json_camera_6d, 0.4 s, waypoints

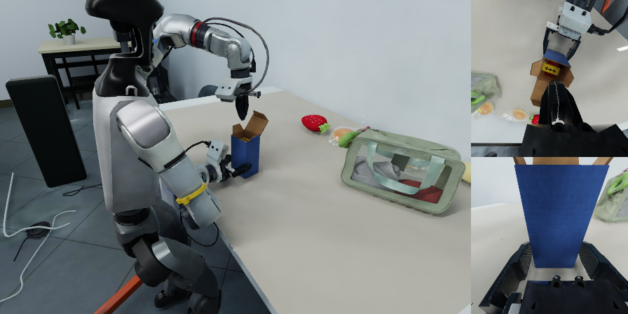R 16 14 851, 76 -28 59, 65 37 -66, 67. L 20 -114 781, 5 88 47, -86 -20 46, 0. Camera 483, 0 -86 -50
{"right": {"position": [0.016, 0.014, 0.851], "rotation": [0.035, -0.885, -0.465, 0.654, 0.372, -0.659], "gripper": 0.067}, "left": {"position": [0.020, -0.114, 0.781], "rotation": [-0.502, 0.429, -0.751, -0.864, -0.203, 0.461], "gripper": 0.000}}

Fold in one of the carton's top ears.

{"right": {"position": [0.016, 0.014, 0.851], "rotation": [0.036, -0.885, -0.465, 0.655, 0.372, -0.658], "gripper": 0.060}, "left": {"position": [0.041, -0.099, 0.766], "rotation": [-0.503, 0.430, -0.750, -0.863, -0.202, 0.464], "gripper": 0.000}}
